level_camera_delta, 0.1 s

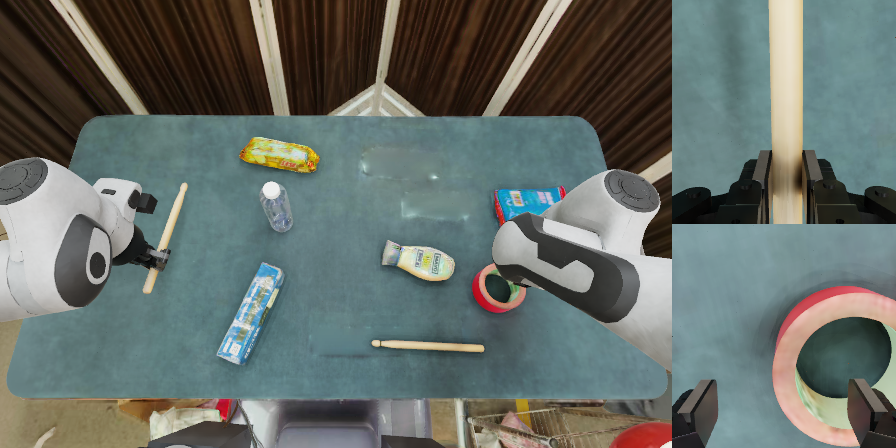R 382 755 219, 0 100 0, -29 0 -96, 64. L -347 699 196, 2 100 -1, 99 -3 -16, 15. Camera 847, 1 93 37, 100 -1 0

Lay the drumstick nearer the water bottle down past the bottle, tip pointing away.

R500500500500500500499 L483541509501491502485
